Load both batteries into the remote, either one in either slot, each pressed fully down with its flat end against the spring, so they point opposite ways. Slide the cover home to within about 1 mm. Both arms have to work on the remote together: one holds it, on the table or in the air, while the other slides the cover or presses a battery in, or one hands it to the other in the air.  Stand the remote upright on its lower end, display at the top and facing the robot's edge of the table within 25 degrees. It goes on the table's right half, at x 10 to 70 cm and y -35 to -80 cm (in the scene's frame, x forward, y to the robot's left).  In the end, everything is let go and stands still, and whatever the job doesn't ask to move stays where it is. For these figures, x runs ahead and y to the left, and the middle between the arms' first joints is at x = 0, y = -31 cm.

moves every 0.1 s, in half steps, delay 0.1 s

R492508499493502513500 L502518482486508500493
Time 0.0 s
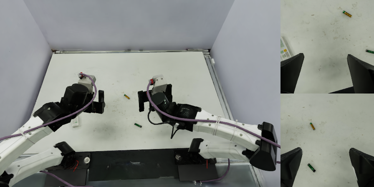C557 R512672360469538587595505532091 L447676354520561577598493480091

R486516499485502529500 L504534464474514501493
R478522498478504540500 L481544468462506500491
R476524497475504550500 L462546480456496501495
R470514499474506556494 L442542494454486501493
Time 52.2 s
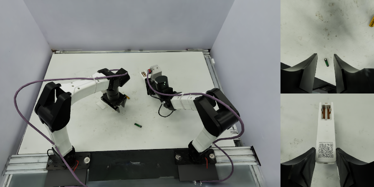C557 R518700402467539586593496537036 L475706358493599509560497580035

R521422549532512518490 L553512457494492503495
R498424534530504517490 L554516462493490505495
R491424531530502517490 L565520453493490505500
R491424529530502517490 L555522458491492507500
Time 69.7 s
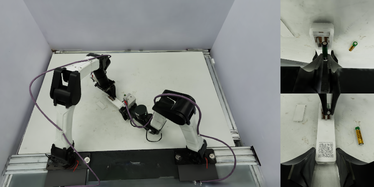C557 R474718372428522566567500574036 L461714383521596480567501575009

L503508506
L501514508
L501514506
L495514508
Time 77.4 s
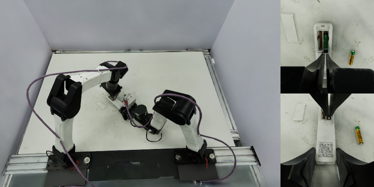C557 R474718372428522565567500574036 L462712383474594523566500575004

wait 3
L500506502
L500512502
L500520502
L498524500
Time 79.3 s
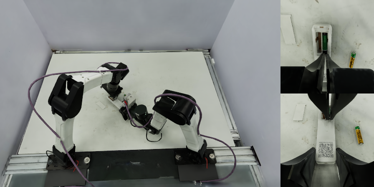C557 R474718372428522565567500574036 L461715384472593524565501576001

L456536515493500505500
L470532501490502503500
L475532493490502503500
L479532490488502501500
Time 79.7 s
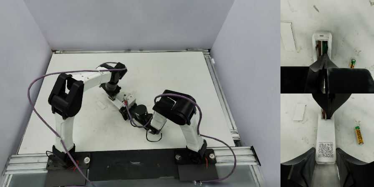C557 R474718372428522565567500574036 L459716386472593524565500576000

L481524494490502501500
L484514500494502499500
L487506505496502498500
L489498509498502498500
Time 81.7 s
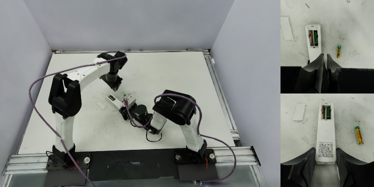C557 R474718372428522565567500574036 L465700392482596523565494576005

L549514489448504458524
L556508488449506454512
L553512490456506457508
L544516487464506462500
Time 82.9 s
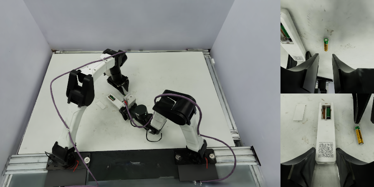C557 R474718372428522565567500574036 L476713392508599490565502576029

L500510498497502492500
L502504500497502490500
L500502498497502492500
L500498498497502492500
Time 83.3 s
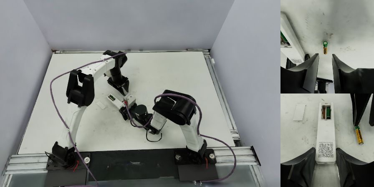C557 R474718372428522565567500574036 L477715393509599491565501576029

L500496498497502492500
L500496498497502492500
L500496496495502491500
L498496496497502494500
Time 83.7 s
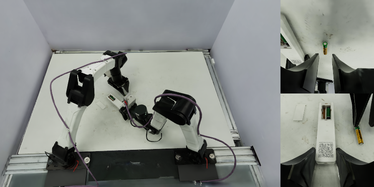C557 R474718372428522565567500574036 L477715393510599490565501576029

L500494498497502494500
L500496498
L502496498
L502496498
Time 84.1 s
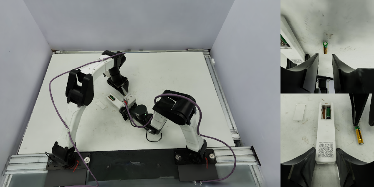C557 R474718372428522565567500574036 L476715393513599489565500576029

hold
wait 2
L498510502
L496518502500498502500
L494526503
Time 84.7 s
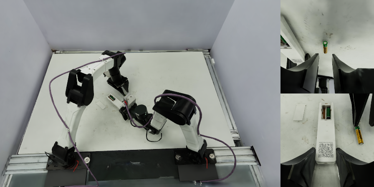C557 R474718372428522565567500574036 L477715392513599489565500576029

L494530503500496502500
L493526505
L495526508
L497526508
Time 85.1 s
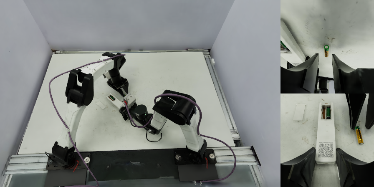C557 R474718372428522565567500574036 L476718392513598488565501576029

L497528508
L497530506
L498526504
L496522504
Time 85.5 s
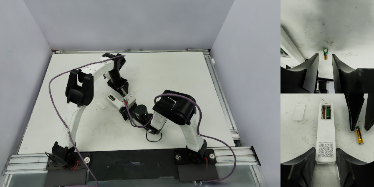C557 R474718372428522565567500574036 L476720392513599489565500576029

L496518504
L496516504
L496514504
L496514502
L496514502
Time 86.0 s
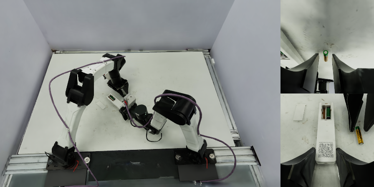C557 R474718372428522565567500574036 L476721393513599489565500576029

L496510500
L498504502
hold
hold
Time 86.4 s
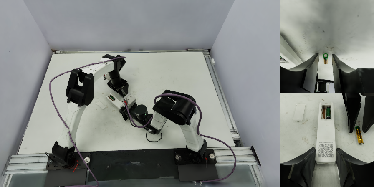C557 R474718372428522565567500574036 L476722393513599489565500576029

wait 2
L500498500500498500471
L500498500502498500471
L498498500500500500481
L498498498500500502491
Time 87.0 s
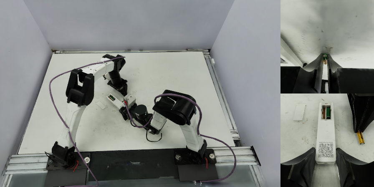C557 R474718372428522565567500574036 L476722393514598489564500577009

L498498498500500502491
L498498498500500502491
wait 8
L496460498
L496420498
L472398495509502511491
L456386497521504514491
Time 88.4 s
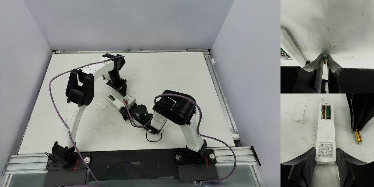C557 R474718372428522565567500574036 L474718393510599488564503577009

L429406486528504523491
L413422485533504528491
L424444494532504524491
L432468511534506522491
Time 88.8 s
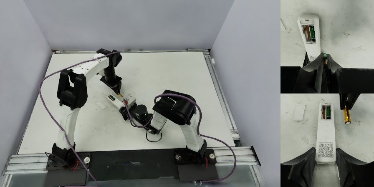C557 R474718372428522565567500574036 L463707387494600496563506577009

L444482520534508518491
L448490519531508515491
L457482524529508511491
L476484532528506505491
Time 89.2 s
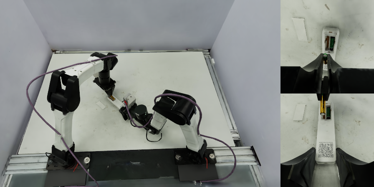C557 R474718372428522565567500574036 L453708384483598504564508577009

L492492533524506501491
L501500528518506498491
L507502527515506496491
L509500525513506493491
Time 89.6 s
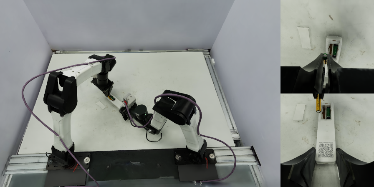C557 R474718372428522565567500574036 L451710385480597509564506577009

L509500525513506493491
L508504521511506493491
L508500521511506493491
L510496521511506493491
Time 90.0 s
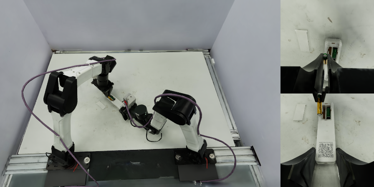C557 R474718372428522565567500574036 L451712386480597510564505577009

L510490523511506493491
L510488523511506495491
L510488523511504495491
L510488521511504495491
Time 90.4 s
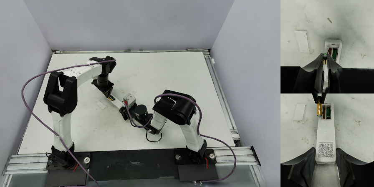C557 R474718372428522565567500574036 L451712386480597510565505576009

L510488521511504495491
L508488519509504495491
L505490513506502497491
L502490504
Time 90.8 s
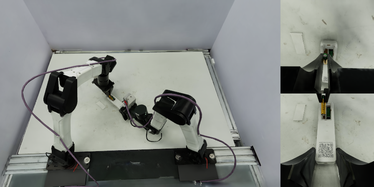C557 R474718372428522565567500574036 L452712388482597514566501575009

L500490500
L500492498
L500494498
hold
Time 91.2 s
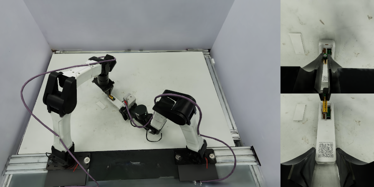C557 R474718372428522565567500574036 L452711389482597516566500575009

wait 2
L496506500
L496512502
L496518500
L498522498
L500524496
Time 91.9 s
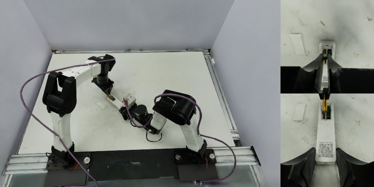C557 R474718372428522565567500574036 L451711389482597516566500576009

L503528492
L505532488
L510532485
L514530483
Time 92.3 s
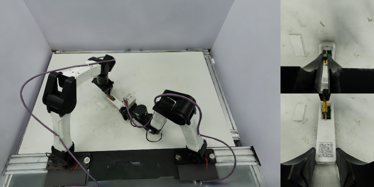C557 R474718372428522565567500574036 L451713389482597516566500576009

L511526487
L511524487
L511520489
L509520489
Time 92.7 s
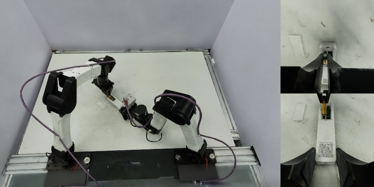C557 R474718372428522565567500574036 L451713389482597516566500575009

L509520489
L509520489
L509516491
L507512495
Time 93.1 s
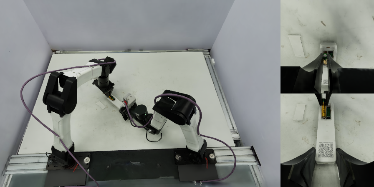C557 R474718372428522565567500574036 L452715388482597516566500575009

L502508498
L500508498
L500506498
L500506498
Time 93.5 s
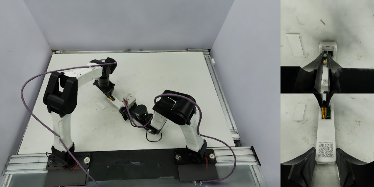C557 R474718372428522565567500574036 L452715388482597516566500575009

L500506498
L500504498
L500504498
L500504498
L500504498
L500504498
L500504498
L500504498
L500504498
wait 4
L500502498498500498514
L500502498498500498509
L500502498498500500508
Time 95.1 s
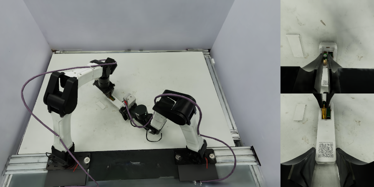C557 R474718372428522565567500574036 L453716387483597515566500575019

L498498502
L498498502
L498498502
L498498502
L498498502
L498488502491500489500
L496478504482500478500
L500468504473502469500
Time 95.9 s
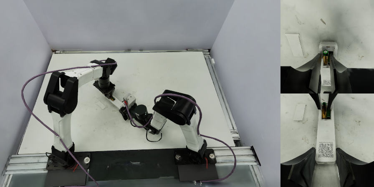C557 R474718372428522565567500574036 L453716387486598512565500576018

L496458504470504463500
L500462496466506460500
L503470486464508458500
L506478483462510458500
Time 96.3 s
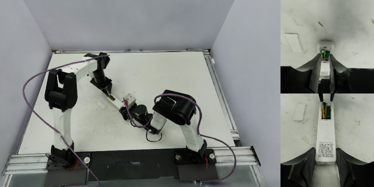C557 R474718372428522565567500574036 L452713390502600498563500578018

L506482481462510458500
L506478483465508456500
L508474483465508456500
L508470483476508465489
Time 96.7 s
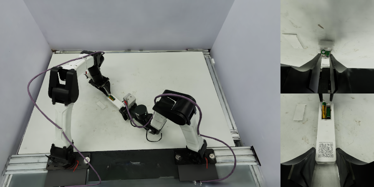C557 R474718372428522565567500574036 L451714390520596480564502577018

L510468483484508476489
L510468481492506485492
L509468489497506490500
L507472495501504492500
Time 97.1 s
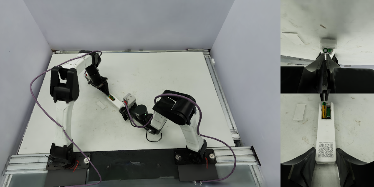C557 R474718372428522565567500574036 L451714389527593473565503576005

L504474496501504492500
L504478496501502494500
L502486500
L500498502
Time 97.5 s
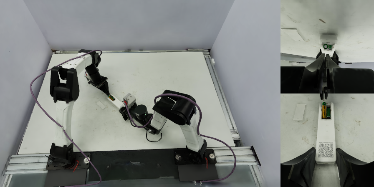C557 R474718372428522565567500574036 L452712388529592472566502575005

L497506506
L495512508
L495512508
L495512508
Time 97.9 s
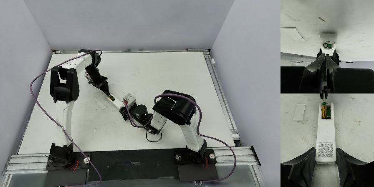C557 R474718372428522565567500574036 L452712388529591472566502575005

L495512508
L495512508
L495512508
L497512506
L498510502
L500508500
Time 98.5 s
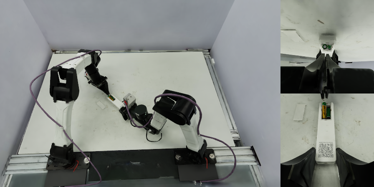C557 R474718372428522565567500574036 L452713389530592474566500575005

L498506498
L498504496
L499504494
L498502496
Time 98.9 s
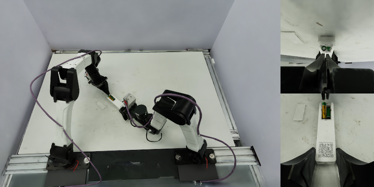C557 R474718372428522565567500574036 L452713389530592474566500575005

L498500496
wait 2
L498506500
L498512500
L498520500
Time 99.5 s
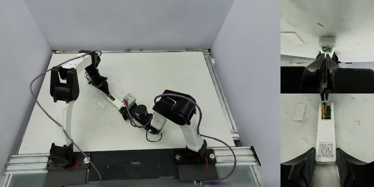C557 R474718372428522565567500574036 L452714389530592473566501575004

L498524502
L498520502
L498514504
L496520502502502504500
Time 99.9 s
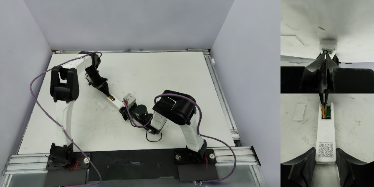C557 R474718372428522565567500574036 L452715388530591472566501575004

L494528499499504506500
L499534494497504508500
L501542488493506509500
L506542479489506507500
L509542473487506507500
L514542465483506504500
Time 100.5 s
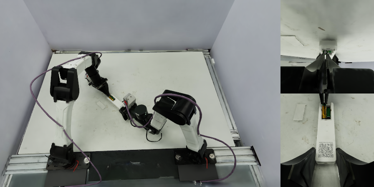C557 R474718372428522565567500574036 L452715388531591472566501575005

L518542460481508504500
L522544462489506507495
L528548467497506510495
L523546474499504510500
